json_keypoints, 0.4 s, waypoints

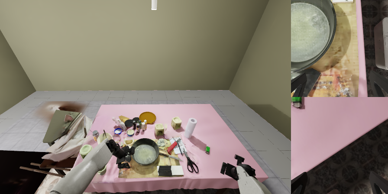R 498 -488 144, 38 -25 -89, -55 -83 0, 89. L 592 171 130, 1 -53 -85, -100 -1 0, 89. Base. Head 0 33. Camera 148 62 957, 84 -1 -55, -1 -100 0
{"right": {"points": [451.8, -457.5, 250.5, 527.9, -442.1, 143.9, 467.7, -533.3, 143.8]}, "left": {"points": [590.9, 234.3, 232.0, 537.1, 169.9, 130.3, 646.5, 171.3, 130.3]}, "base": [0.0, 0.0, 0.000], "head": [0.000, 0.581]}

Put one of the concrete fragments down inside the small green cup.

{"right": {"points": [451.7, -457.5, 250.5, 527.9, -441.9, 144.0, 467.7, -533.2, 143.8]}, "left": {"points": [590.9, 234.3, 232.0, 537.3, 169.9, 130.3, 646.3, 171.3, 130.3]}, "base": [20.4, 2.1, 0.000]}
